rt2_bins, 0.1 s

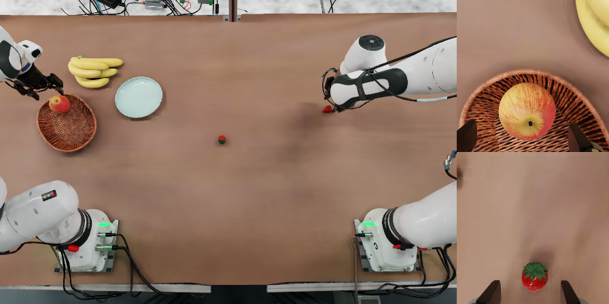R 479 -389 56, 1 -3 -100, -94 -34 0, 60. L 500 723 99, -3 2 -100, 25 -97 -2, 89. Camera -81 16 1024, 35 1 -94, 0 -100 -1

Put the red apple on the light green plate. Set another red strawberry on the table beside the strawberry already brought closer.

0 128 128 128 128 128 128 84 128 128 128 128 128 128 1
